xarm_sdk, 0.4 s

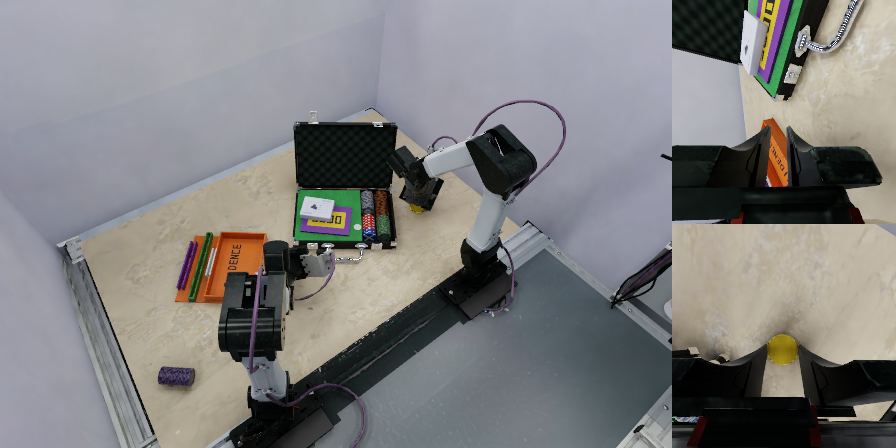R 287 -370 18, 23 -56 -80, -92 -40 2, 49. L 329 78 64, 58 -66 -48, -59 6 -81, 22. Camera -248 336 980, 50 -36 -78, -58 -82 1
right.set_servo_cartesian([286.6, -370.3, 18.2, 178.7, -37.2, -65.7])
right.set_gripper_position(487)
left.set_servo_cartesian([329.2, 77.8, 63.5, -120.5, -20.6, -126.9])
left.set_gripper_position(222)

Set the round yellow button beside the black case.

right.set_servo_cartesian([290.5, -370.8, 18.4, 179.7, -37.5, -66.0])
right.set_gripper_position(363)
left.set_servo_cartesian([318.3, 62.5, 63.7, -107.3, -7.8, -148.1])
left.set_gripper_position(224)
